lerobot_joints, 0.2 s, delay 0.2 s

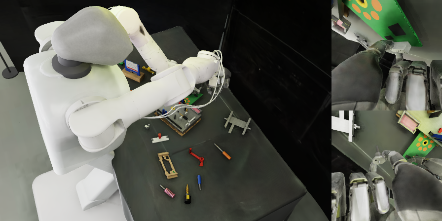R joints 104 5 -52 45 -56 26 -17, 599 -46 115, -9 -34 -94, -100 -1 10, 26, tips -48 -79 197, -46 -112 198, -27 -77 97, -8 -79 92, 11 -86 81. L joints 98 -7 -65 70 -11 -44 -4, 571 54 36, 25 -44 -86, 91 41 5, 12, tips -43 83 192, -45 104 192, -27 78 98, -5 79 94, 13 85 84. Camera -59 -776 1223, 29 53 -80, 89 -46 1
{"right_j1.pos": 103.9, "right_j2.pos": 4.8, "right_j3.pos": -52.3, "right_j4.pos": 44.7, "right_j5.pos": -56.3, "right_j6.pos": 25.5, "right_j7.pos": -16.8, "right_grip.pos": 27, "right_thumb_x.pos": -48.5, "right_thumb_y.pos": -78.7, "right_thumb_z.pos": 197.5, "right_index_x.pos": -45.8, "right_index_y.pos": -112.5, "right_index_z.pos": 197.6, "right_middle_x.pos": -27.2, "right_middle_y.pos": -76.9, "right_middle_z.pos": 96.7, "right_ring_x.pos": -7.5, "right_ring_y.pos": -79.5, "right_ring_z.pos": 91.7, "right_little_x.pos": 11.3, "right_little_y.pos": -86.4, "right_little_z.pos": 81.4, "left_j1.pos": 98.2, "left_j2.pos": -7.0, "left_j3.pos": -65.1, "left_j4.pos": 70.4, "left_j5.pos": -10.9, "left_j6.pos": -44.0, "left_j7.pos": -4.4, "left_grip.pos": 12, "left_thumb_x.pos": -43.3, "left_thumb_y.pos": 83.0, "left_thumb_z.pos": 191.8, "left_index_x.pos": -45.4, "left_index_y.pos": 103.6, "left_index_z.pos": 191.5, "left_middle_x.pos": -26.6, "left_middle_y.pos": 77.9, "left_middle_z.pos": 98.5, "left_ring_x.pos": -5.4, "left_ring_y.pos": 79.4, "left_ring_z.pos": 93.7, "left_little_x.pos": 12.5, "left_little_y.pos": 85.4, "left_little_z.pos": 84.2}

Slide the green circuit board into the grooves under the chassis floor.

{"right_j1.pos": 103.9, "right_j2.pos": 4.8, "right_j3.pos": -52.3, "right_j4.pos": 44.7, "right_j5.pos": -56.3, "right_j6.pos": 25.5, "right_j7.pos": -16.8, "right_grip.pos": 0, "right_thumb_x.pos": -48.5, "right_thumb_y.pos": -78.7, "right_thumb_z.pos": 197.5, "right_index_x.pos": -46.0, "right_index_y.pos": -112.9, "right_index_z.pos": 197.7, "right_middle_x.pos": -27.2, "right_middle_y.pos": -76.9, "right_middle_z.pos": 96.7, "right_ring_x.pos": -7.5, "right_ring_y.pos": -79.5, "right_ring_z.pos": 91.7, "right_little_x.pos": 11.3, "right_little_y.pos": -86.4, "right_little_z.pos": 81.4, "left_j1.pos": 97.9, "left_j2.pos": -8.7, "left_j3.pos": -62.9, "left_j4.pos": 71.9, "left_j5.pos": -15.1, "left_j6.pos": -44.8, "left_j7.pos": -7.0, "left_grip.pos": 0, "left_thumb_x.pos": -43.3, "left_thumb_y.pos": 83.0, "left_thumb_z.pos": 191.8, "left_index_x.pos": -45.4, "left_index_y.pos": 103.8, "left_index_z.pos": 191.6, "left_middle_x.pos": -26.6, "left_middle_y.pos": 77.9, "left_middle_z.pos": 98.5, "left_ring_x.pos": -5.4, "left_ring_y.pos": 79.4, "left_ring_z.pos": 93.7, "left_little_x.pos": 12.5, "left_little_y.pos": 85.4, "left_little_z.pos": 84.2}
